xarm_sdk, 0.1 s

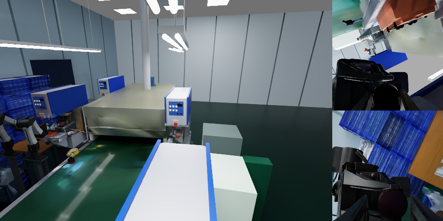R 264 69 325, 32 94 -7, 44 -21 -87, 43. L 264 88 320, 42 -88 -24, 88 32 34, 27. Camera -1129 -1723 1119, 93 19 -31, 20 -98 0
right.set_servo_cartesian([263.7, 69.1, 324.9, -94.3, -28.9, -16.8])
right.set_gripper_position(369)
left.set_servo_cartesian([263.9, 87.7, 320.4, 125.4, 65.0, 58.2])
left.set_gripper_position(233)

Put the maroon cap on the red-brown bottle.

right.set_servo_cartesian([266.8, 68.9, 323.2, -94.0, -28.1, -17.6])
right.set_gripper_position(365)
left.set_servo_cartesian([264.1, 87.7, 320.4, 125.5, 65.1, 58.4])
left.set_gripper_position(190)
